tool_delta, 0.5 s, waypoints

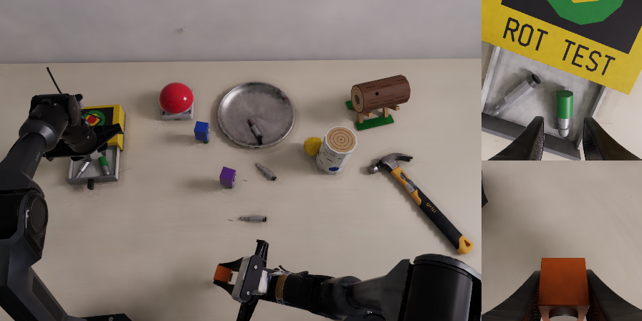R -39 805 121, -83 51 24, 28 0 96, 28. L -343 798 397, -5 99 10, 91 0 41, 29. Camera 876, 0 90 43, 100 0 0

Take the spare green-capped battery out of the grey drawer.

R543537532488515537489 L500502549500500501501
